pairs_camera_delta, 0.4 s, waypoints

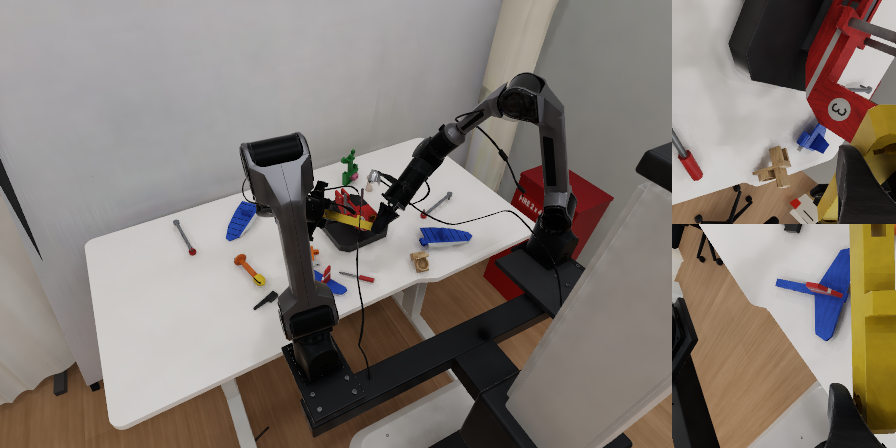R 103 10 1020, -57 82 6, 16 4 99, 28. L -8 -21 1026, 60 14 78, 26 -96 -2, 20. Camera 840, 0 -73 -68

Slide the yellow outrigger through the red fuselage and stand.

R: position x=-6 y=-3 z=+0 rotation rx=+1.0 ry=-0.3 rz=+0.6 grip=-13 | L: grip=-11
